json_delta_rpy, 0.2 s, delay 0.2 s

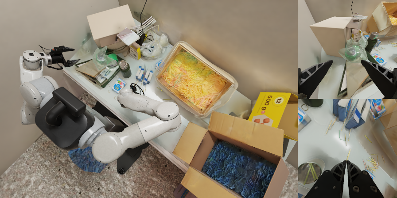R 294 -106 89, 31 -10 -95, 61 -74 27, 4. L 252 406 232, 75 -31 -58, -37 -93 0, 82. Camera 153 -295 1231, 16 12 -98, 60 -80 0

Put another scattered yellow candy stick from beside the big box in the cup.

{"right": {"position": {"x": -19.9, "y": 9.5, "z": 9.0}, "rotation": {"roll": -2.7, "pitch": 4.8, "yaw": 9.0}, "grip": 0.00}}
